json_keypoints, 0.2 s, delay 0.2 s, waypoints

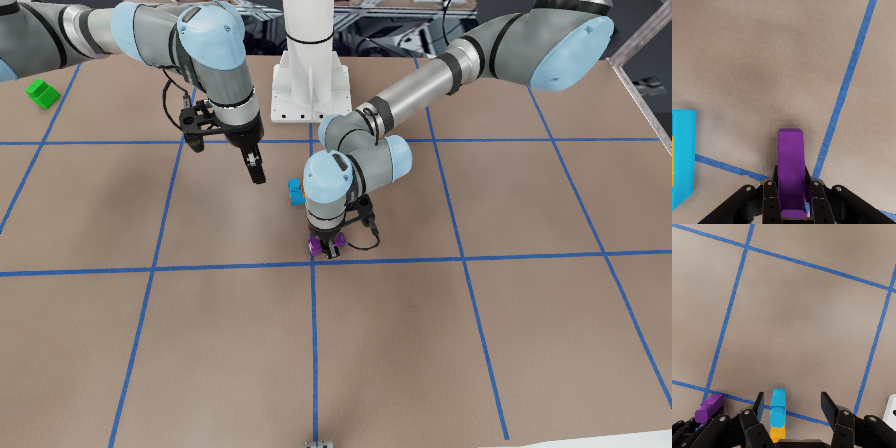R 410 -130 153, -1 -1 -100, -97 -26 1, 76. L 556 22 30, 0 -1 -100, 96 28 0, 32. Camera 805 4 703, -41 7 -91, 6 100 5
{"right": {"points": [410.6, -129.4, 273.4, 456.0, -117.9, 153.0, 363.4, -142.3, 153.9]}, "left": {"points": [556.0, 22.2, 149.7, 581.1, 28.8, 29.8, 531.5, 14.3, 29.7]}}

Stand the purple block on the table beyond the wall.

{"right": {"points": [410.1, -130.1, 274.0, 456.1, -119.4, 153.7, 362.9, -142.5, 154.3]}, "left": {"points": [556.0, 22.6, 143.3, 573.1, 27.3, 23.3, 539.5, 17.1, 23.3]}}
